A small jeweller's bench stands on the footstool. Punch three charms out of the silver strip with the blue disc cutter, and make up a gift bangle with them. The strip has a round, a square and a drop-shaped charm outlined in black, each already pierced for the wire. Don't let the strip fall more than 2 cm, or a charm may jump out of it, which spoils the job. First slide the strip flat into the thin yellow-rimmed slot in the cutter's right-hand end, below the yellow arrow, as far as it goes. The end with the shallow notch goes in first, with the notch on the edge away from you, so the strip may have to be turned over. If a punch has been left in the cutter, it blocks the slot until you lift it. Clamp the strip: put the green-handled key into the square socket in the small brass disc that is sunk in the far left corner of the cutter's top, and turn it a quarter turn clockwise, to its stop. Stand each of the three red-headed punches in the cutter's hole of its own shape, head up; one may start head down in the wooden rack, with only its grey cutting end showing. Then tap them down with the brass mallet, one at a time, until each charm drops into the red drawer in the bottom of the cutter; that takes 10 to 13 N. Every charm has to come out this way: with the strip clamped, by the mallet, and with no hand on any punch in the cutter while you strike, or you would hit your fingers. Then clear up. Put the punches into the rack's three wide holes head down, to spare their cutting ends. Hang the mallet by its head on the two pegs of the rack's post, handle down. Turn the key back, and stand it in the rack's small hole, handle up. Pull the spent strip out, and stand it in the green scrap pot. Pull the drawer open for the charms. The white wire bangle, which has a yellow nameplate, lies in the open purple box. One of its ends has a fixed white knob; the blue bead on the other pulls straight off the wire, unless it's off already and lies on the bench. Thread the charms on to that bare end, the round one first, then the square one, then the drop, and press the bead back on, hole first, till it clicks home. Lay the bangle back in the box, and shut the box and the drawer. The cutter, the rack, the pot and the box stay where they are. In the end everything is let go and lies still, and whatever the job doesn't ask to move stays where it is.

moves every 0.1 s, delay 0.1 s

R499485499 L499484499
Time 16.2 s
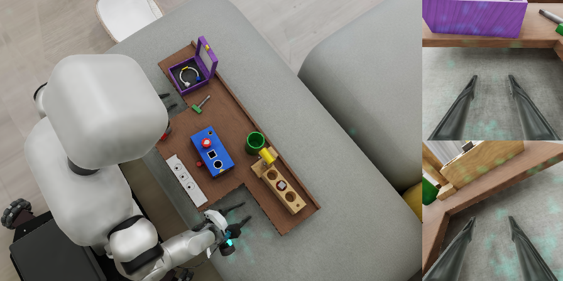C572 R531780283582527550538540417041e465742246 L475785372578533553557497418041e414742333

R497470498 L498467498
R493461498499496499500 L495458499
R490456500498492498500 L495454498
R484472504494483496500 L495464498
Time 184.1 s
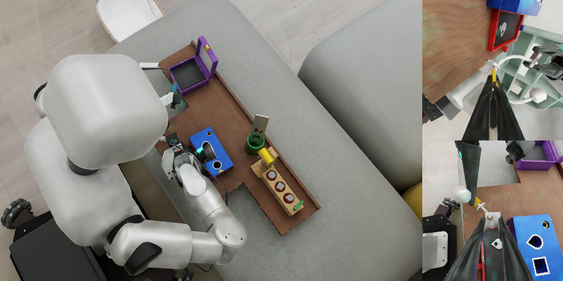C572 R482758327474562574590489541017e512719259 L473765332535554423543418462004e414738349

hold
hold
hold
R500500500500500500514
R500500500500500500509
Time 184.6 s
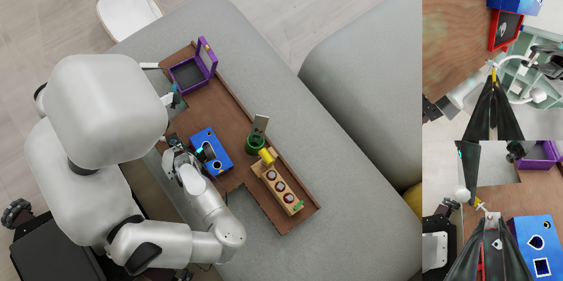C572 R482758327473562574590489542018e512719259 L473765332535554423543418462004e414738349

R500500500500500500506
hold
hold
hold
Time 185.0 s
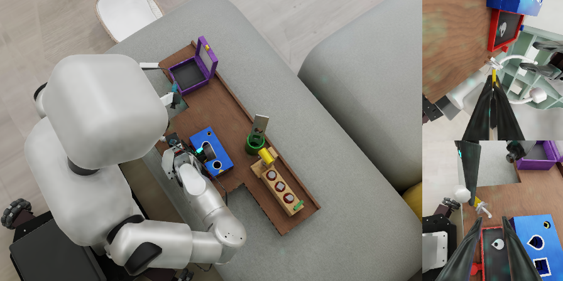C572 R482758327473562574590489542026e512719258 L473765332535554423543418462004e414738349

R502492493
R504484486500501501500
R507491487498515502500
R508502489497527503500
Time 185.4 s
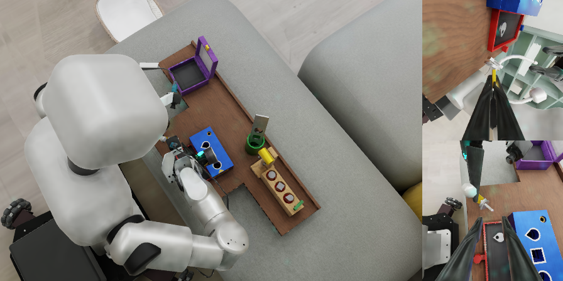C572 R483755324477563574592491537026e512718255 L473765332535554423543418462004e414738349

R504510490497529504500
R503513492496530504500
R501513494496530505500e474531494
R502512494497530505500e453544484
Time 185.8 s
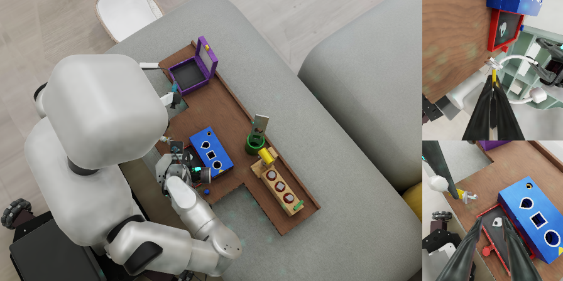C572 R486759320509566575600495493026e506725252 L473765332535554423543418462004e414738349

R502516493497529506500
R501518493496528506500
R502516498498516503500
R501515501499505503500
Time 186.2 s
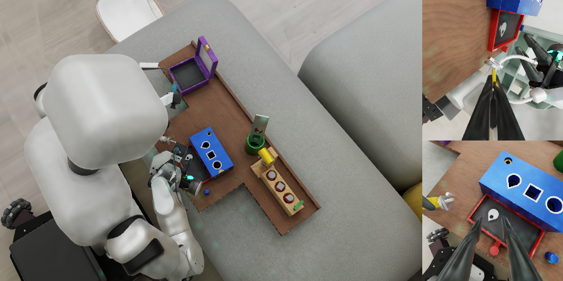C572 R488765318533570564589499455026e488739248 L473765332535554423543418462004e414738349

R502507501e487504500
Re489503499
hold
hold
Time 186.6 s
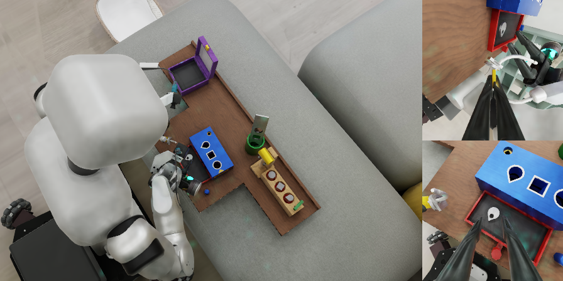C572 R488767319533571562588501453026e483741248 L473765332535554423543418462004e414738349

hold
R502507503
R503514505
R503514505500499499500
R502512504e484504503
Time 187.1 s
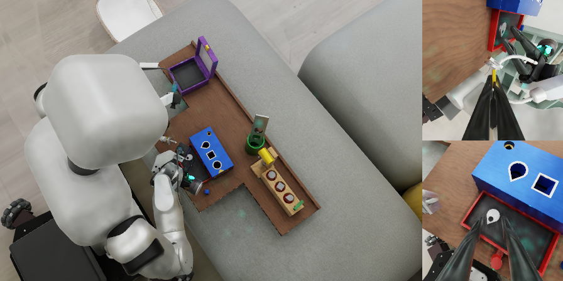C572 R489771320533571562588500453026e482741250 L473765332535554423543418462004e414738349

R502508503e481505502
R500507501
R500503501
hold
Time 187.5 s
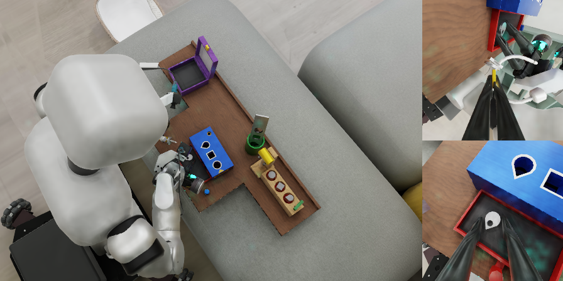C572 R490774321533570563588500453026e477742250 L473765332535554423543418462004e414738349

R500500500500500500474
R500500500500500500474
R500500500500500500483
R500500500500500500483
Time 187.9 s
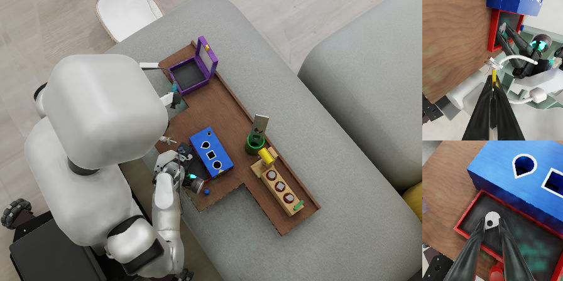C572 R490774321533571563588500453017e477742250 L473765332535554423543418462004e414738349

R500500500500500500483
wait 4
R500497500
R500494500
R499482501502499500490
R498472502503497500490e495500497
R495461505508492499490e495500495
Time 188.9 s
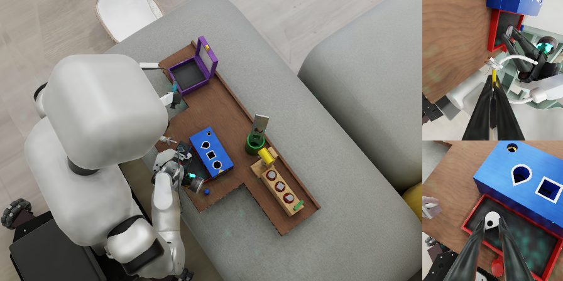C572 R489769321532570564589501454017e478742250 L473765332535554423543418462004e414738349

R490454507513489500490
R488463508516486499490
R487474509518484498490
R491492508512488499490
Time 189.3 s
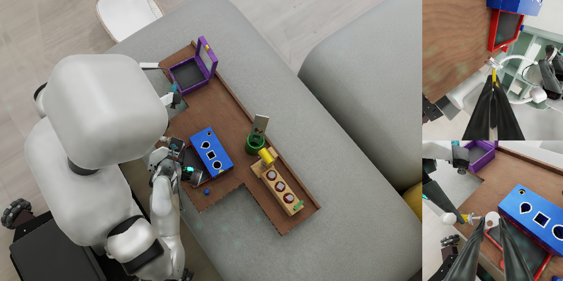C572 R484753325519555582596508473017e478742248 L473765332535554423543418462004e414738349

R494506507507493499490
R497508504503497499490
R499505501
R499503501
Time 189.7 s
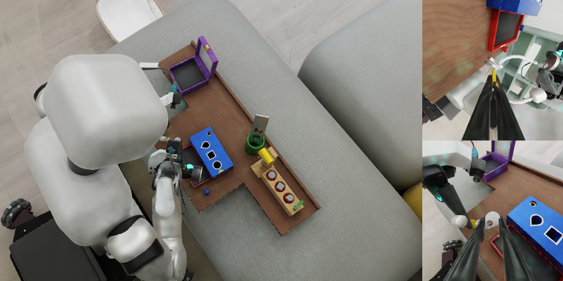C572 R483753327512546588598508482017e479741247 L473765332535554423543418462004e414738349

R499502501
hold
hold
hold
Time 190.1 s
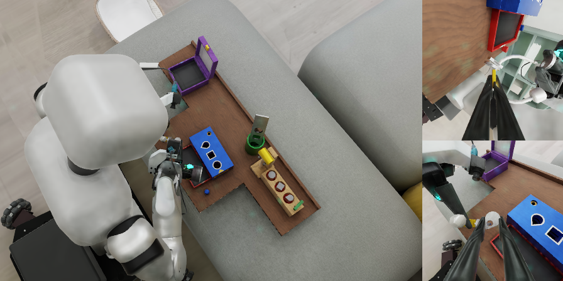C572 R483754327512546588598508482017e478741247 L473765332535554423543418462004e414738349

hold
R499501500501500499490
R499503500
R499506500
R499506501
R499505501
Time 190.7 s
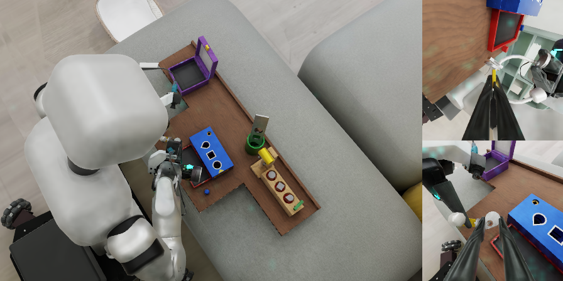C572 R482756328512545588598508482017e478741247 L473765332535554423543418462004e414738349

R500505502
R500504501
R500503501
R500502501
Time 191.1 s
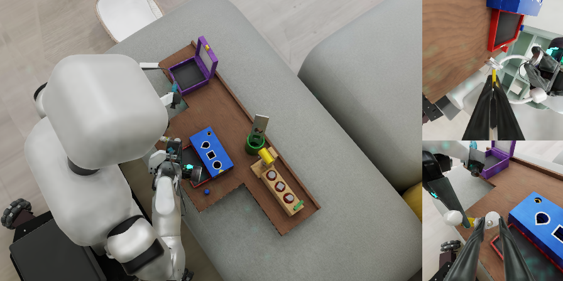C572 R482757328512545588598508482017e478742247 L473765332535554423543418462004e414738349

hold
hold
hold
R499500500501501499514
R500500500501501499509
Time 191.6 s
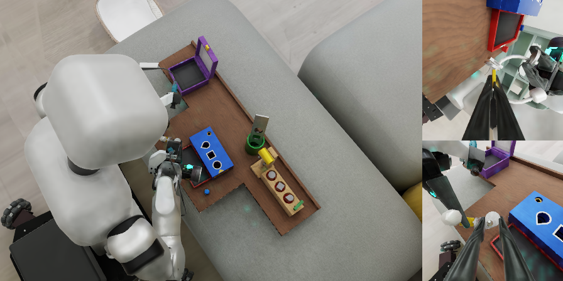C572 R482758328513545588598507482018e478742247 L473765332535554423543418462004e414738349

R500500500500500500506
hold
hold
hold
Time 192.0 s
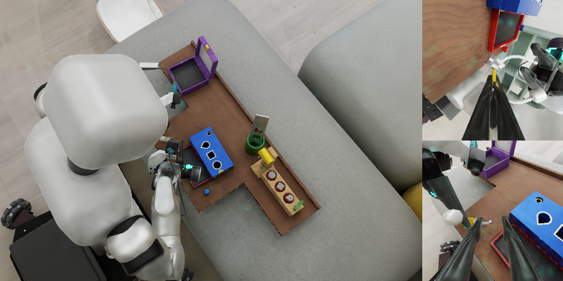C572 R482758328513545588598507482026e477742247 L473765332535554423543418462004e414738349

R500494493
R499489487
R506494475497504500500
R513500466495507500500
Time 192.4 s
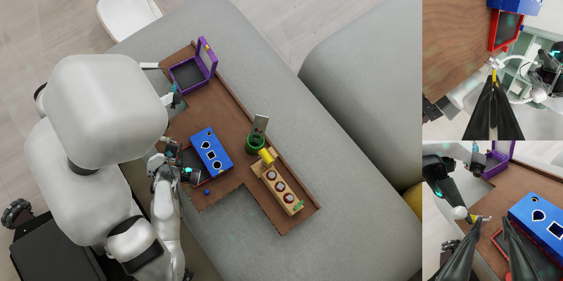C572 R482755324514545588598507481026e478740243 L473765332535554423543418462004e414738349

R520509459492510501500
R525516455490513501500
R526517454489514501500
R526517454489514501500
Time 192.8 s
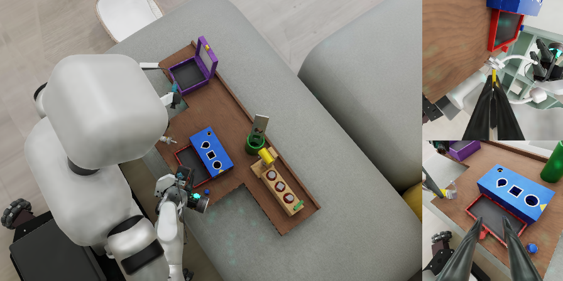C572 R492759307528556578593504464026e478734230 L473765332535554423543418462004e414738349

R521516464492511500500
R516516473493508500500
R510514487496504501500
R504511499
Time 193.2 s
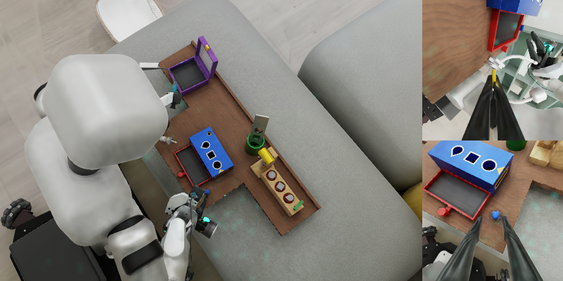C572 R500766293538564567587500450026e478729223 L473765332535554423543418462004e414738349

R501506502
R500502501
hold
hold
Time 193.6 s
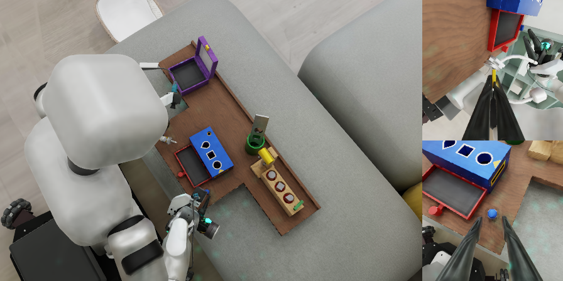C572 R501768293538564566586500450026e478730224 L473765332535554423543418462004e414738349

R501507503500502500500
R502514506500503500500
R502513506
R503511505500501500500
R502508504
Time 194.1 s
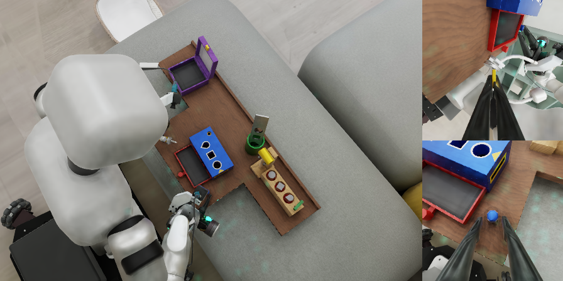C572 R502773295540564565585500447026e477732227 L473765332535554423543418462004e414738349

R501506503
R500503502
hold
R500500500500500500474
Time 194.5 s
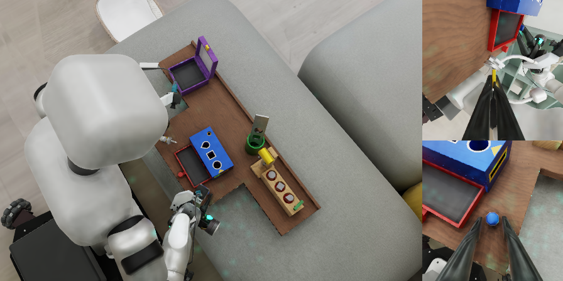C572 R502775296541564565585500447026e477734228 L473765332535554423543418462004e414738349

R500500500500500500474
R500500500500500500487
R500500500500500500487
R500500500500500500487
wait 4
R498492497 L508499494504504501498
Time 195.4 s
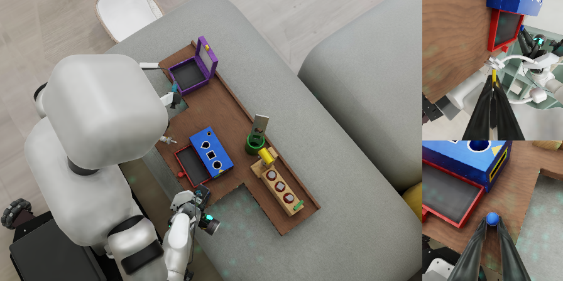C572 R502775296541564565585500447013e477733228 L473765332535554423543418462004e415738349

R495483494 L515498489508508503498
R489476507506497499490 L515496488507509502498
R484471521512495499490 L512497491506507501498e517495513
R479468533517493500490 L506498495503504501498e509494513
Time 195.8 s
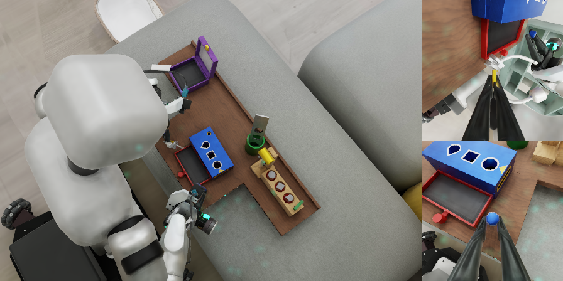C572 R499767298539560570586503449013e477732227 L478765328526562426542424451004e420738351

R477467540519491499490
R478469539518492499490
R480471536517493499490
R487486525512495499490
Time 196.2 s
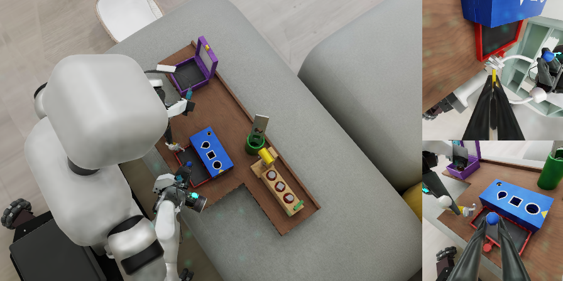C572 R490754314530539587592513462013e475737233 L478764327524564426541425448004e422736354

R494502515505498500490 Le500495508
R498505508 Le500495509
R500503503
R500502501
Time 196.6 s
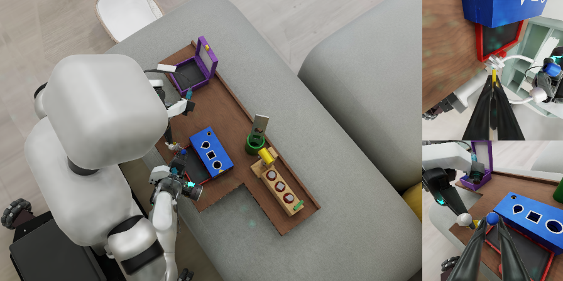C572 R487753319528532591593516466013e474739238 L478764327523564427541425448004e422735355

R500502501
hold
hold
hold
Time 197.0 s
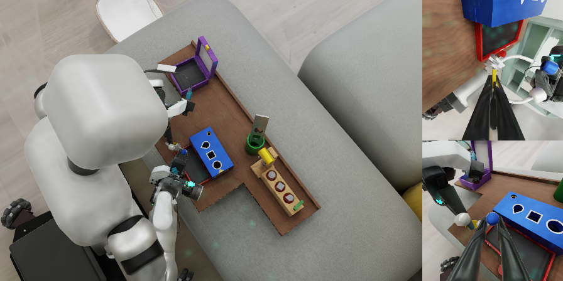C572 R487754320528532591593516466013e474739238 L478764327523564426541425448004e422735356

hold
hold
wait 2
R499501500
hold
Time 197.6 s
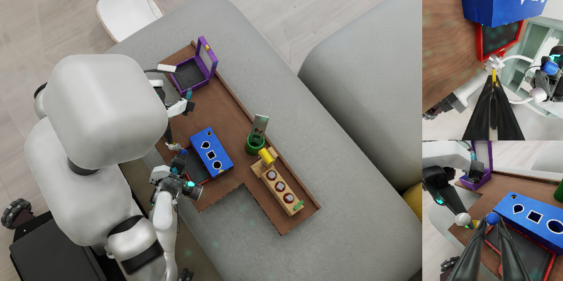C572 R487754320528532591593516466013e474740238 L478764327523564426541425448004e422735356

R500502500
R500503500
R500504501
R499505502
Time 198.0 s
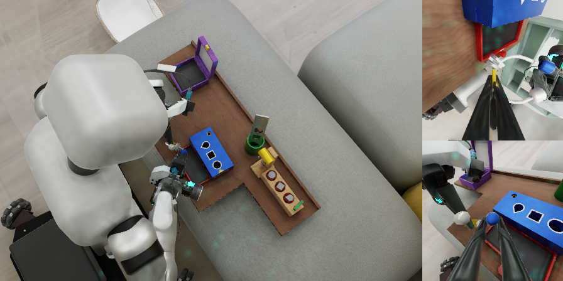C572 R487755320528532591593516466013e473740239 L478764327523564426541425448004e422735356

R499505502
R500504502
R500504502
R500504502
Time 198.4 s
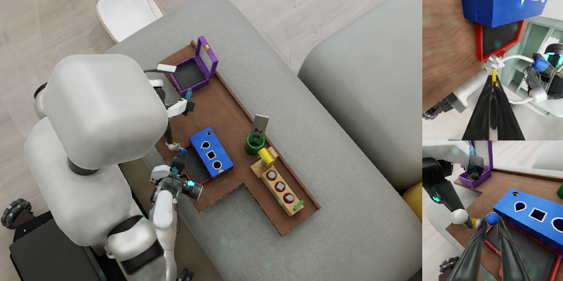C572 R487756321528532591593516466013e473740239 L478764327523564427541425448004e422735356

R500504501
R500503501
hold
hold
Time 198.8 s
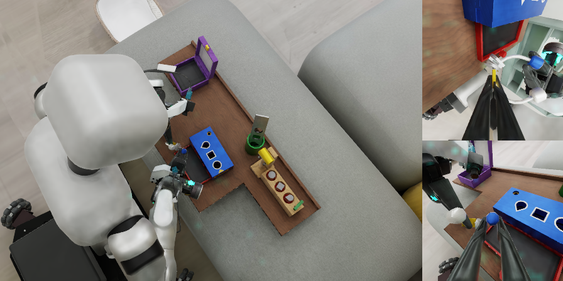C572 R487757321528532591593516466013e473740240 L478764327523564427541425448004e422735356

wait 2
R500501500501500500514
R500501500501500500511
R499500500500500500508
R500499500
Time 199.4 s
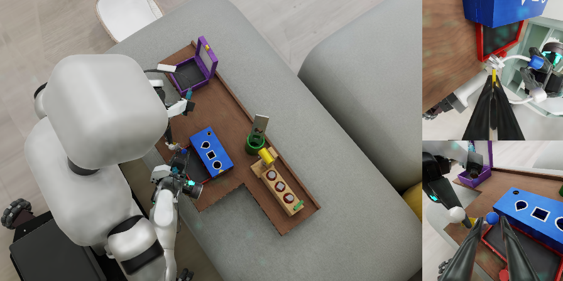C572 R487758321528531591593516466023e473740240 L478765327523564427542425448004e422735356

hold
hold
R498494492
R496489484
R497498477491502501476
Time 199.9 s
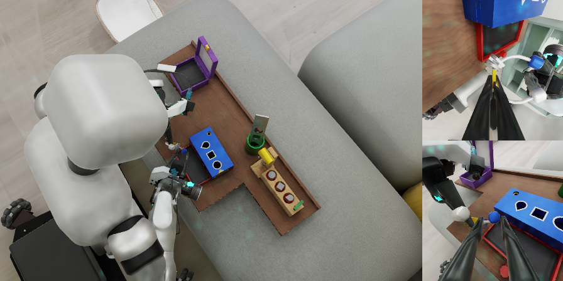C572 R486756319527531591593516467023e473739238 L478765327523564427542425448004e422735356

R498507473482504503476
R499516475477505504490 L503500515507502495498
R501524479474506504500 L505499531513504490498
R501526482475506504500 L507499545518506486498
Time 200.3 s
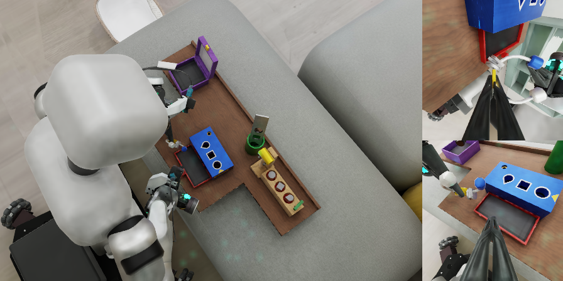C572 R486761309531557576590509457000e472737233 L479764331525567430535426442004e423734358

R501525484476505504500 L509499553522507484498e501481522
R501525491486503502500e488504507 L510498556523506484498e501480520
R502524499496501500500e485503505 L509498555524507484498
R509516503 L509497555523507484498
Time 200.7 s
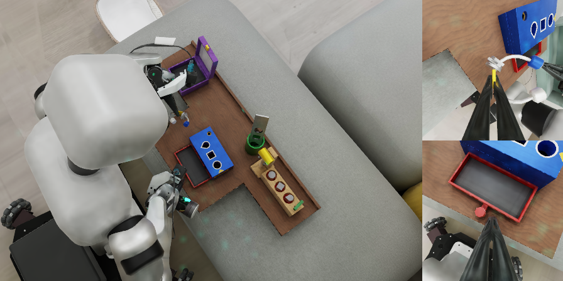C572 R486772304532576557587500451000e471738235 L483763353537579450511444418004e423727365

R518505509 L509497555522507484498
R521500511 L510497555523506483498
R521500511 L510496555523506483498
R521500511 L508496551520506485498
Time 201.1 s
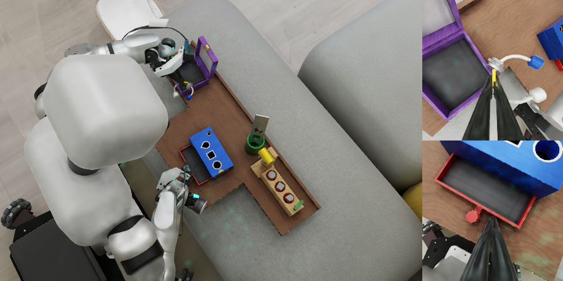C572 R492774307531577556587501450000e473740239 L487762377553580474489476404004e425723369

R521500511 L508497547519506486498
R515499508 L506505528511503491498
R510499505 L502513510504501497498
R506500503 L501511503
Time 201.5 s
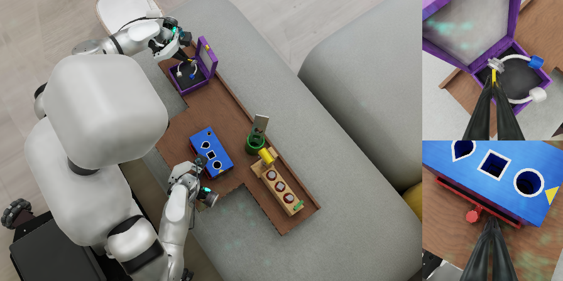C572 R499774311532577556587500450000e476741244 L490763392565575487480500402004e430721370

R505500502 L500505501
R503500501 L500502500
L500502500
R498494497
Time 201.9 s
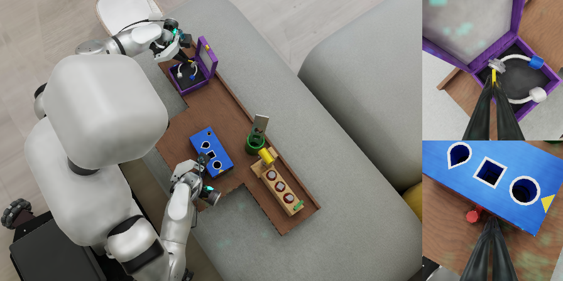C572 R500774312532577556587500450000e477741244 L490765393565575487480501402004e432721370

R496487494 Le500493504
R494483492 Le500493505
R494482491 L498500502
R495486493
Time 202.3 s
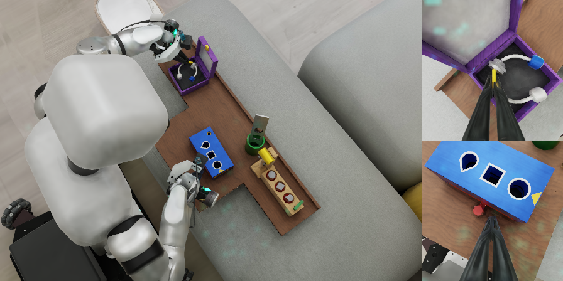C572 R499768309532577556587500450000e477740242 L490766393564575487479501402004e432719371

R497490495
R498495497
hold
hold
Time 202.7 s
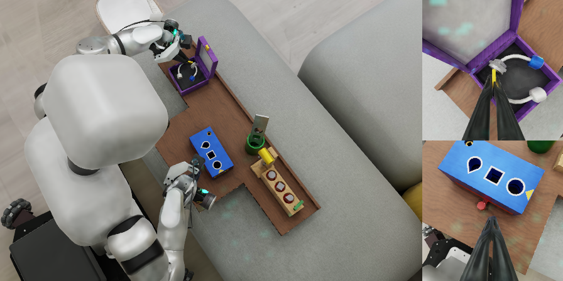C572 R497765308532577556587500450000e477740240 L490765393565575487480501402004e432719371

hold
hold
hold
hold
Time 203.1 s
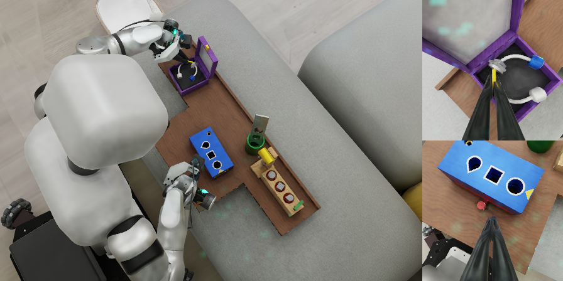C572 R497765308532577556587500450000e477740240 L490765393565575487480501402004e432719371

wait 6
L500503501
L500505501
L500507499
L499507500499500501498
L499506500
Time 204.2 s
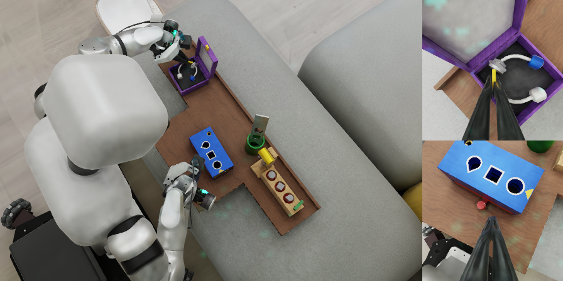C572 R497765308532577556587500450000e477740240 L490767393565575488480501402004e433720370

L500505499
L500503499500501501514
L500501499500501501512e503496502
L501500499500500500508
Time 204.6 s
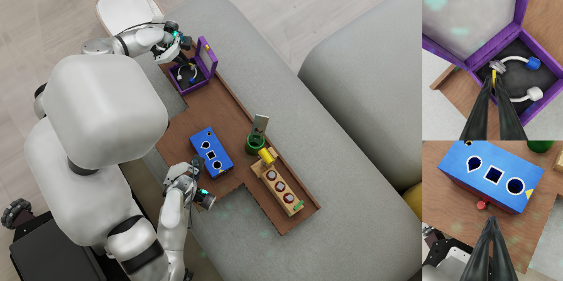C572 R497765308532577556587500450000e477740240 L490769393564575487480500402011e434720370

hold
hold
hold
L496492500
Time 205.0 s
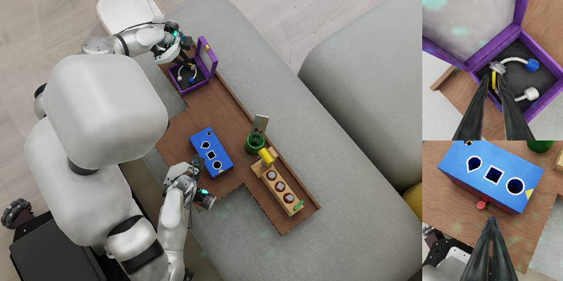C572 R497765308532577556587500450000e477740240 L490768393564575487480501402015e434719371

L493483501
L493473503500496499507
L495467502500492498507
L503463499501483496500
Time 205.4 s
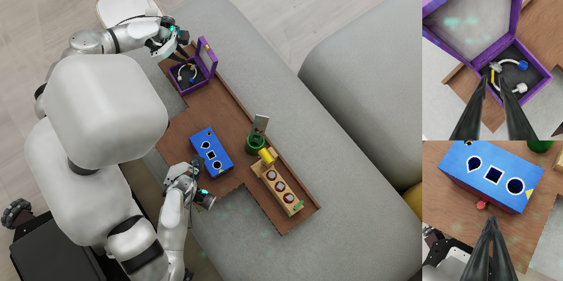C572 R497765308532577556587500450000e477740240 L488760393566575489484500401019e427715373

L511462496501474495500
L512467493500473494500
L512471493501473494500
L513479494501475494500
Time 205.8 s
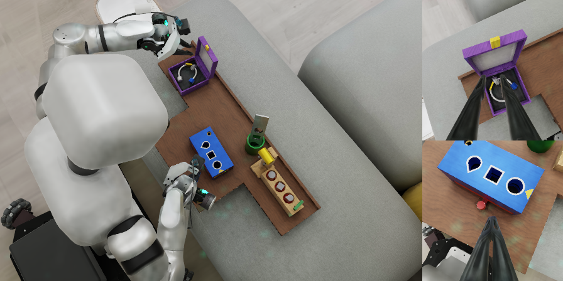C572 R497765308532577556587500450000e477740240 L493744392570569517522502403021e421711375

L515484494500477494500
L513495497499487497500
L511504500500497498500
L505505502
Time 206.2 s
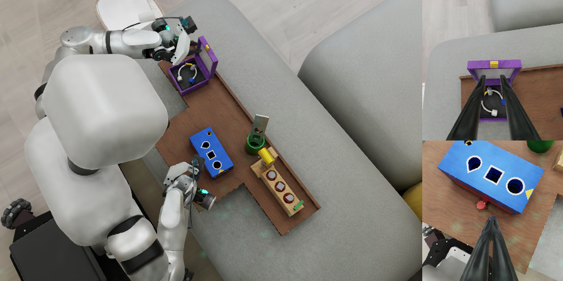C572 R497765308532577556587500450000e477740240 L498739391568564536547500412021e425713374

L502502500
hold
hold
hold
